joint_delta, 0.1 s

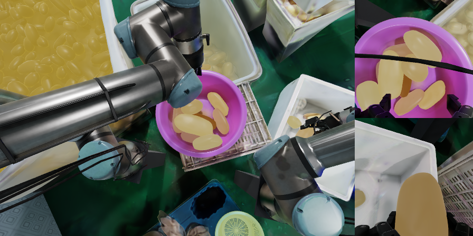R joints 37 -31 113 -142 -88 -44, 335 -511 385, -28 43 -86, 21 90 38, 74. L joints 45 -95 123 -113 -106 47, 315 72 814, -25 -14 -96, 97 -4 -24, 87. Camera 81 12 1414, 17 16 -97, 22 -97 -12

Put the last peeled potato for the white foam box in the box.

R482664365494483497459 L389423568497521419501
